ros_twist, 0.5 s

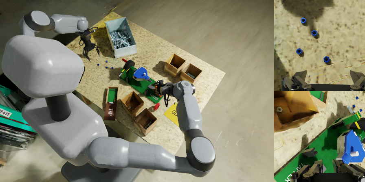R 514 -83 145, 14 66 -74, 53 58 62, 22. L 492 453 62, -4 -27 -96, -99 13 0, 88. Camera -47 -406 1143, 41 33 -85, 63 -77 0

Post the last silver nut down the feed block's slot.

right_twist: {linear: {x: -0.099, y: 0.091, z: -0.001}, angular: {x: -0.57, y: -0.69, z: 0.98}}
right_gripper: {position: 0.023}
left_twist: {linear: {x: 0.000, y: 0.000, z: 0.000}, angular: {x: 0.00, y: 0.00, z: 0.00}}
left_gripper: {position: 0.089}
